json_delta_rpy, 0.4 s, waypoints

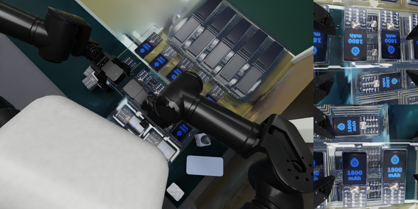R 245 47 108, 3 15 -99, 100 0 3, 77. L 245 230 107, 3 -33 -94, -100 0 -3, 77. Camera 183 -34 891, 13 12 -99, 69 -73 0

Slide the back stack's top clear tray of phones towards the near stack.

{"right": {"position": {"x": -22.0, "y": 6.3, "z": -5.1}, "rotation": {"roll": 0.3, "pitch": 1.3, "yaw": 0.3}, "grip": 0.41}, "left": {"position": {"x": -23.6, "y": 5.2, "z": -5.0}, "rotation": {"roll": -0.2, "pitch": 1.9, "yaw": 0.8}, "grip": 0.41}}
